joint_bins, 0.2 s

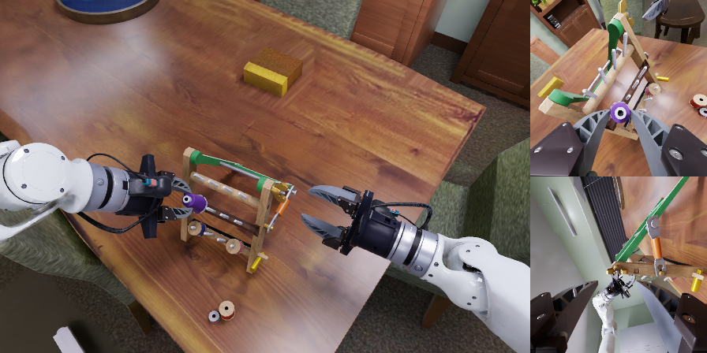R joints -21 -39 -13 -86 163 43 24, 449 35 224, 16 99 1, -28 6 -96, 57. L joints 21 12 -10 -122 -39 17 -38, 407 268 193, 51 -45 -74, -85 -38 -36, 28. Camera 84 6 804, 56 18 -81, 30 -95 0

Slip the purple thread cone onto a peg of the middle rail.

128 128 128 128 128 128 128 178 129 126 129 129 129 128 129 0
